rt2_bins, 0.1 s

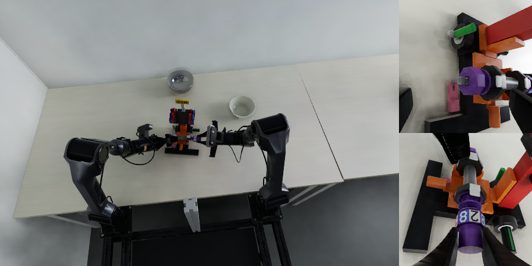R 316 -65 58, 30 82 -49, 94 -18 29, 22. L 324 88 50, 41 -64 -65, -18 -75 63, 97. Camera -156 -33 998, 47 -3 -88, -9 -100 -1

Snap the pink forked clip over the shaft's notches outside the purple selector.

0 128 128 128 128 128 128 255 125 122 129 128 128 124 5
